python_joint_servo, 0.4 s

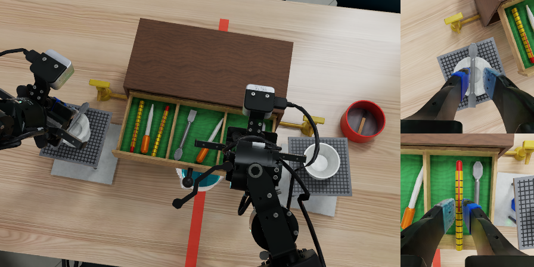R joints 11 6 -27 99 3 -28 -78, 313 -74 140, 47 0 -88, 0 -100 0, 7. L joints -4 -47 4 104 -49 -10 68, 305 223 180, 46 -20 -86, -40 -92 0, 14. Camera 66 -31 899, 31 5 -95, 16 -99 0
right.servo_j([0.198, 0.101, -0.468, 1.728, 0.044, -0.484, -1.362])
right.gripper.move(0.007)
left.servo_j([-0.063, -0.824, 0.074, 1.814, -0.850, -0.180, 1.188])
left.gripper.move(0.014)

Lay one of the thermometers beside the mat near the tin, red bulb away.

right.servo_j([0.198, 0.107, -0.474, 1.738, 0.040, -0.489, -1.350])
right.gripper.move(0.000)
left.gripper.move(0.013)
